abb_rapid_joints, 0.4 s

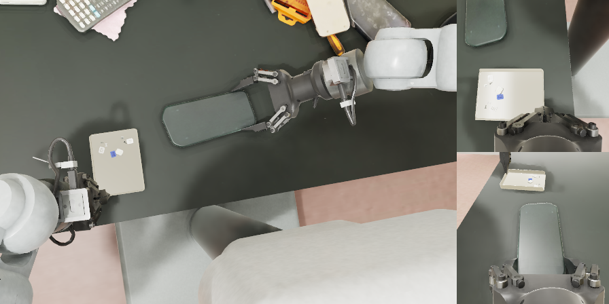R joints 7 38 -95 103 39 2 -20, 272 -23 11, -9 70 -71, 99 13 0, 79. L joints 106 -41 -36 -123 28 13 64, 146 252 16, 0 -34 -94, -100 1 0, 2. Camera 172 188 859, 2 -20 -98, -15 -97 20
T_ROB_R: MoveAbsJ [7.5,37.7,-95.2,102.6,39.0,1.8,-19.5], vmax, fine, tool0;
T_ROB_R: g_MoveTo 78.6;
T_ROB_L: MoveAbsJ [106.2,-40.6,-35.6,-123.1,28.3,12.7,64.5], vmax, fine, tool0;
T_ROB_L: g_MoveTo 1.9;

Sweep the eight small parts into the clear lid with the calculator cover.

T_ROB_R: MoveAbsJ [9.0,36.2,-95.1,105.0,39.2,0.4,-19.9], vmax, fine, tool0;
T_ROB_R: g_MoveTo 89.4;
T_ROB_L: MoveAbsJ [107.8,-40.2,-38.3,-125.3,27.3,13.4,65.9], vmax, fine, tool0;
T_ROB_L: g_MoveTo 13.9;
